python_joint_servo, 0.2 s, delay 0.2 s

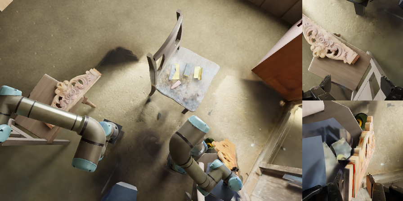R joints -23 -110 149 -139 -76 -4, 67 -657 89, 17 -25 -95, 94 -26 24, 47. L joints 185 -100 70 -66 -96 -14, -138 681 531, 8 11 -99, -94 -32 -11, 88. Camera 43 -49 1529, 21 9 -97, 38 -92 0
right.servo_j([-0.399, -1.918, 2.594, -2.432, -1.322, -0.068])
right.gripper.move(0.047)
left.servo_j([3.228, -1.753, 1.229, -1.160, -1.674, -0.239])
left.gripper.move(0.088)

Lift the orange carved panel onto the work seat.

right.servo_j([-0.385, -1.891, 2.595, -2.469, -1.330, -0.065])
right.gripper.move(0.046)
